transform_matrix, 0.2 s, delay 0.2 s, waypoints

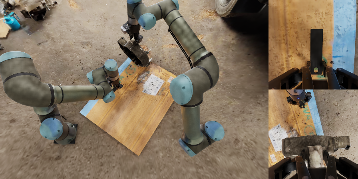R 565 1 328, 1 0 -100, 77 64 1, 49. L 355 136 50, 0 0 -100, 59 81 0, 31. Camera -142 3 1117, 41 -1 -91, 1 -100 1
right matrix: -0.642 0.767 0.008 0.565 0.767 0.642 0.002 0.001 -0.003 0.007 -1.000 0.328; gripper: 0.049
left matrix: -0.807 0.591 -0.003 0.355 0.591 0.807 -0.002 0.136 0.001 -0.003 -1.000 0.050; gripper: 0.031

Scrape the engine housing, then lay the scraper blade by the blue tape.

right matrix: -0.642 0.767 0.002 0.564 0.767 0.642 -0.001 0.000 -0.002 0.001 -1.000 0.326; gripper: 0.012
left matrix: -0.812 0.584 0.004 0.359 0.584 0.812 0.002 0.140 -0.003 0.004 -1.000 0.064; gripper: 0.000
